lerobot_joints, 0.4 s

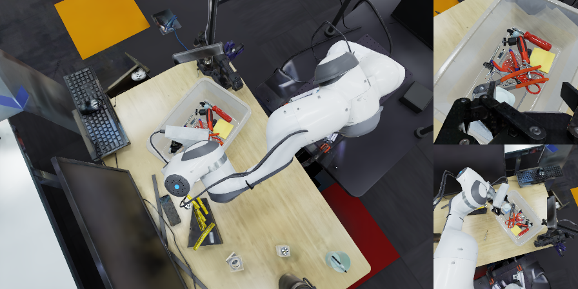R joints 22 41 -39 -85 -5 98 -58, 582 -205 234, -43 -42 -80, -69 72 -1, 88. Camera 719 84 1252, -18 -22 -96, -77 64 0
{"j1.pos": 21.6, "j2.pos": 40.5, "j3.pos": -39.5, "j4.pos": -84.8, "j5.pos": -5.5, "j6.pos": 98.4, "j7.pos": -57.7, "grip.pos": 100}

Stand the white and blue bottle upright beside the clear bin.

{"j1.pos": 25.7, "j2.pos": 57.9, "j3.pos": -44.5, "j4.pos": -69.6, "j5.pos": -5.0, "j6.pos": 97.0, "j7.pos": -66.6, "grip.pos": 100}
